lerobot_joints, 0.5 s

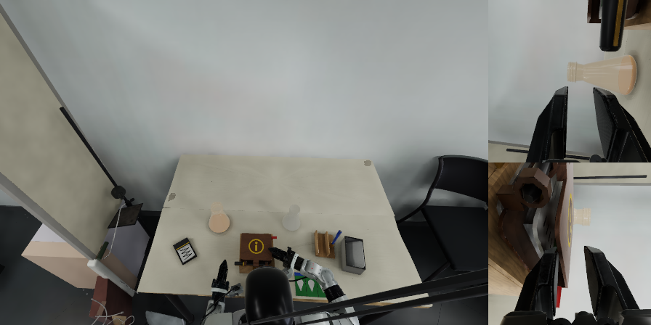R joints -18 -46 14 -8 -43 -40 8, 280 -46 124, 47 87 -10, 5 8 100, 21. L joints 24 43 -30 -42 67 32 25, 235 137 117, 98 -16 9, 9 -1 -100, 21. Camera -116 59 1077, 68 0 -73, -1 -100 -1
{"right_j1.pos": -18.3, "right_j2.pos": -46.0, "right_j3.pos": 14.4, "right_j4.pos": -7.5, "right_j5.pos": -43.5, "right_j6.pos": -39.7, "right_j7.pos": 8.2, "right_grip.pos": 25, "left_j1.pos": 24.5, "left_j2.pos": 43.0, "left_j3.pos": -30.0, "left_j4.pos": -41.6, "left_j5.pos": 67.2, "left_j6.pos": 31.5, "left_j7.pos": 25.2, "left_grip.pos": 25}

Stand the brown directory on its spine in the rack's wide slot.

{"right_j1.pos": -18.8, "right_j2.pos": -44.7, "right_j3.pos": 15.2, "right_j4.pos": -7.4, "right_j5.pos": -45.6, "right_j6.pos": -39.0, "right_j7.pos": 7.4, "right_grip.pos": 25, "left_j1.pos": 24.5, "left_j2.pos": 43.0, "left_j3.pos": -30.0, "left_j4.pos": -41.6, "left_j5.pos": 67.2, "left_j6.pos": 31.5, "left_j7.pos": 25.2, "left_grip.pos": 24}
